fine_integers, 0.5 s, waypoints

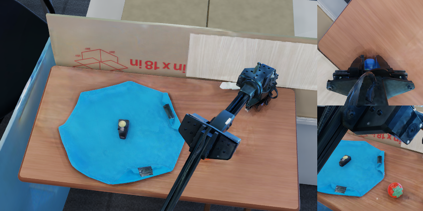R 417 -233 15, 12 -11 -99, -71 69 -16, 19. Camera -196 -40 965, 52 6 -85, 12 -99 0
41725,-23256,1479,-11928,28289,-2326,1939

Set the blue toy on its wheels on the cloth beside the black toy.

41635,-23327,1772,-11889,28132,-2526,1350
